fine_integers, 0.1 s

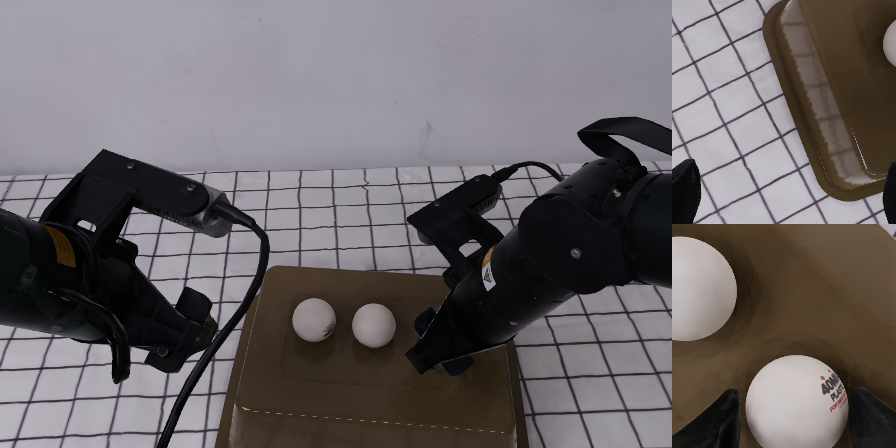R 290 -69 113, 24 20 -95, 62 -79 -1, 45. L 266 169 190, 42 -20 -89, -44 -90 0, 80. Camera 18 23 549, 69 2 -73, 0 -100 -2
28955,-6932,11291,-28350,-9801,-4447,4510,26613,16886,18994,28723,-6736,7093,7958

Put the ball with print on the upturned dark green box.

27805,-9437,15363,-28502,-9174,-4985,5848,26611,16885,18993,28723,-6736,7091,7991
